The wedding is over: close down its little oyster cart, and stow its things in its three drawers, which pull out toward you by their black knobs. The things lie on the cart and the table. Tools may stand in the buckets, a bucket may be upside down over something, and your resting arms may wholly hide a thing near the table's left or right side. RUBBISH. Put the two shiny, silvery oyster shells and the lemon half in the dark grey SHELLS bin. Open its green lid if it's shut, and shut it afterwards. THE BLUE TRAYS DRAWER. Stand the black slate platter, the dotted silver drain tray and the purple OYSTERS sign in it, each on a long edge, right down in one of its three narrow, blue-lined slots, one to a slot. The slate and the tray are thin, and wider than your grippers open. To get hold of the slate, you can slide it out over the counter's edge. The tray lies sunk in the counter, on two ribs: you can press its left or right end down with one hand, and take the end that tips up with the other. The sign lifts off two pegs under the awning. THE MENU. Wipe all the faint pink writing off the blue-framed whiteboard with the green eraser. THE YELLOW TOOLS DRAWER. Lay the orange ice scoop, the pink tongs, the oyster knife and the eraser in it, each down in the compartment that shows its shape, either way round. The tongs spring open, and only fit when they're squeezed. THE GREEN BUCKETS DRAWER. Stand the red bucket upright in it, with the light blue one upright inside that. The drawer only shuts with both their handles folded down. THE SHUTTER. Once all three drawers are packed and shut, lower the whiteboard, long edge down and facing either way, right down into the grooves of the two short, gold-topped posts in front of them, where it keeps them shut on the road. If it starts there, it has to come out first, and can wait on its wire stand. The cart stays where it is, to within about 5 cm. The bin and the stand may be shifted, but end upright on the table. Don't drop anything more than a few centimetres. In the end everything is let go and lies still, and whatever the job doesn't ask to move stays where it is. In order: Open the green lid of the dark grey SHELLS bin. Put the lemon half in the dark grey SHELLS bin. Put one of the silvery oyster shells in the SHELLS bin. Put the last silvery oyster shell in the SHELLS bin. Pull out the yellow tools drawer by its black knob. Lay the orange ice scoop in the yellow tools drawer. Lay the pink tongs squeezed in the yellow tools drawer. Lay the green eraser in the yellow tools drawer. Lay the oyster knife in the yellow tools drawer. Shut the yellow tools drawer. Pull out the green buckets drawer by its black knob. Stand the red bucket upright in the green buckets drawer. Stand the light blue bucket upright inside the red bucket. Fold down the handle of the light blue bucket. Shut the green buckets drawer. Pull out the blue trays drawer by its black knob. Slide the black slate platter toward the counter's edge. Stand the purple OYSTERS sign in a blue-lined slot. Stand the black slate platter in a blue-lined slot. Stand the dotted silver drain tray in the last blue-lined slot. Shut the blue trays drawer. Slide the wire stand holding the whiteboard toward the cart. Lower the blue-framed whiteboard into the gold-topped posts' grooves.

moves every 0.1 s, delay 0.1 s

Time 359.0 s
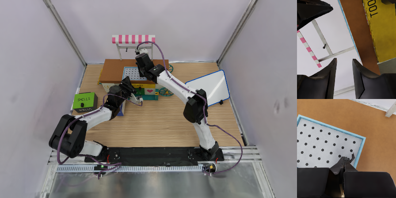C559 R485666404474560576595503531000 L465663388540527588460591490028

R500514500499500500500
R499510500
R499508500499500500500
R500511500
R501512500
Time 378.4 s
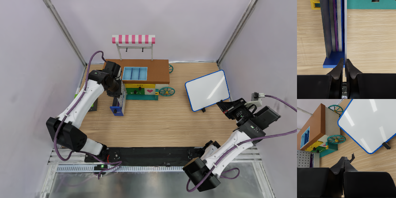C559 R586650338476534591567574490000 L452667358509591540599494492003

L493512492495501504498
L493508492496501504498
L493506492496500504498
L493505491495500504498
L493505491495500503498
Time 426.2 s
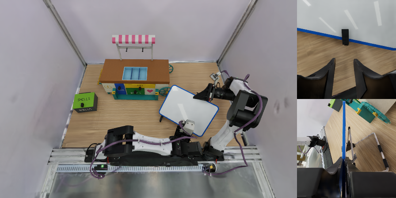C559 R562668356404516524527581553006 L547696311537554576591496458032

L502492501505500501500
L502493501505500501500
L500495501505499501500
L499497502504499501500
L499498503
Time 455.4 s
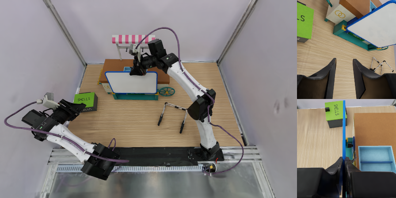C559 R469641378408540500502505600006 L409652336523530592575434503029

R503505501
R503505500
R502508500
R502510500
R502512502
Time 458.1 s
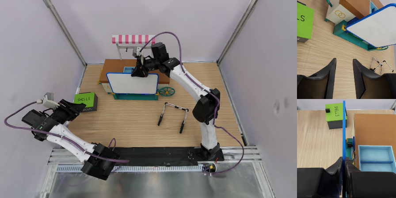C559 R471643377406535500501502600006 L409652336523530592575434503029

R498517503498502496495
R498517502498501496495
R498517502498501496495
R498517502498501496495
R498512502498501496495
R497508502498502496495
R497503501498502496495
R497499501498502496495
R497495501498501497495
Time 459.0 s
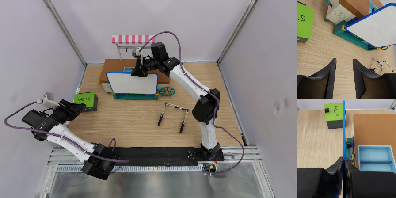C559 R471643378407536501502502600006 L409652336523530592575434503029

R498492501498501497495
R500491501
R501490501
R502488500
R503487501
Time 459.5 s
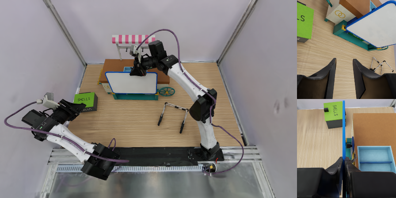C559 R469642378408538501503504600006 L409652336523530592575434503029

R504487500
R504488500
R505488499
R505488499
R505488499
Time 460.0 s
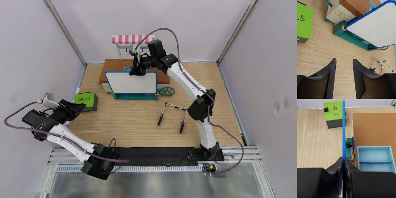C559 R469641378408539501503504600006 L409652336523530592575434503029

R505488500
R505488499
R503482497501499504495
R503481496502498504495
R501481495502498504495
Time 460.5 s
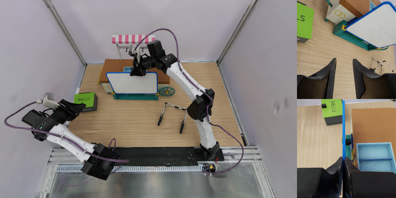C559 R469644379409542502505505600006 L409652336523530592575434503029

R501482495502498504495
R501483495501498504495
R501486496501499504495
R501487497501499503495
R501488497502499503495
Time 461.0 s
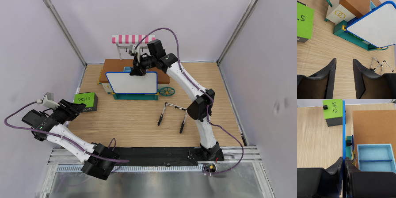C559 R469642379409541501504505600006 L409652336523530592575434503029

R501490497
R501492499
R501497501
R500503502
R500509503
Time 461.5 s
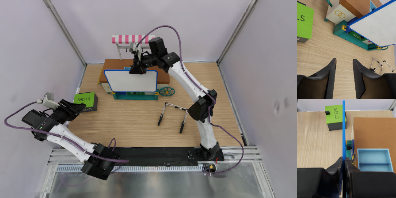C559 R469637377407537501502502600006 L409652336523530592575434503029

R500510503
R500510503
R500509502
R500508502
R500507502
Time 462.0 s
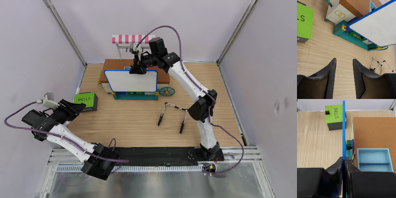C559 R469638377408538501502503600006 L409652336523530592575434503029

R500504502
R500503502
R500503502
R499506503499501498495
R499509504498501498495
R499512505498501497495
R499514506497501497495
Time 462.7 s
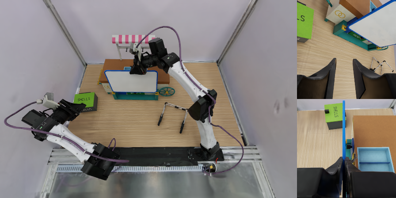C559 R470638378408538502503503600006 L409652336523530592575434503029

R499516505498501497495
R499515504
R500514502500500500495
R500514501
R501511500501500502495
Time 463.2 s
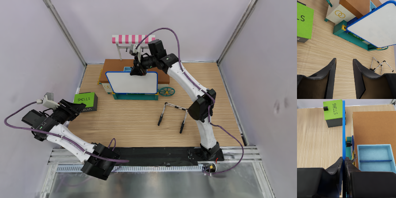C559 R470646379409541501504506600006 L409652336523530592575434503029

R502497497503499504495
R503493496504500504495
R503492496503500503495
R503492497503500503495
R502492498503500503495
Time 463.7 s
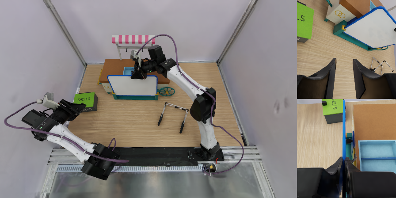C559 R470650379409540501504505600006 L409652336523530592575434503029

R502491497503500503495
R502491497502500502495
R502490497502500502495
R502489497503500502495
R502488497502500503495
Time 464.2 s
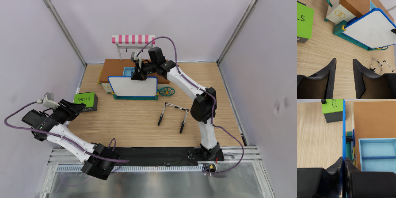C559 R470653379408540501504505600006 L409652336523530592575434503029

R501487497502500502495
R501485497502500502495
R502484497502500502495
R502484497502500502495
R502485498502500502495
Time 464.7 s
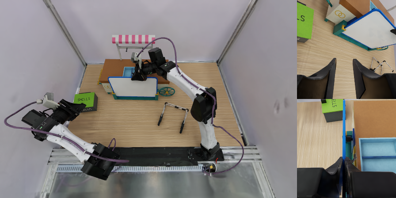C559 R470653378408540501504505600006 L409652336523530592575434503029

R501486498502500502495
R501491499
R500497500
hold
R499502501
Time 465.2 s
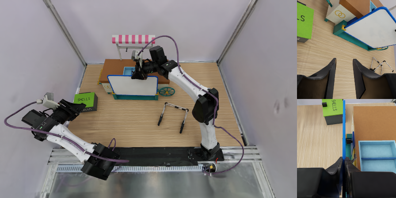C559 R470649378408538502504503600006 L409652336523530592575434503029

R499502501
R499502501
R499502501
R499502501
R499502501
R499502501
R499502501
R499510501
R499518501
R499518501
R500523501
R500519501
R500520500
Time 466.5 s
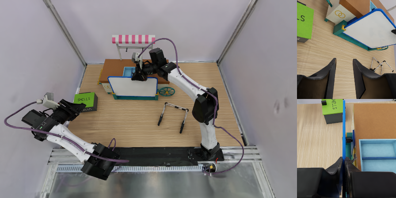C559 R470653378407538502503504600006 L409652336523530592575434503029

R501516500
R501513499
R501512499
R501513499
R501513499
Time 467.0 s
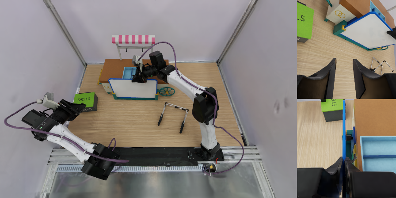C559 R470658378407538502503504600006 L409652336523530592575434503029

R501512499
R501511499
R501508499
R501506499
R501505499
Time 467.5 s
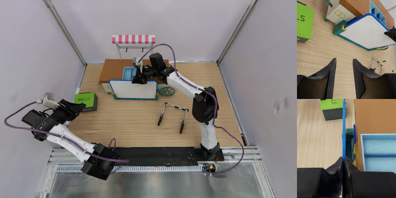C559 R470660378407538501503504600006 L409652336523530592575434503029

R501505499
R501505499
R501504499
R501504499
R501504499
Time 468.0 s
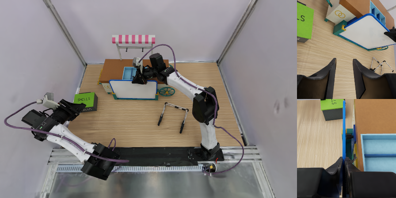C559 R470660378407537502503504600006 L409652336523530592575434503029

R501504500
R501504500
R501504500
R501504500
R501504500
R501504500
R501504499
R501504499500500499525
R501504499499500499525
R501503500499500499522
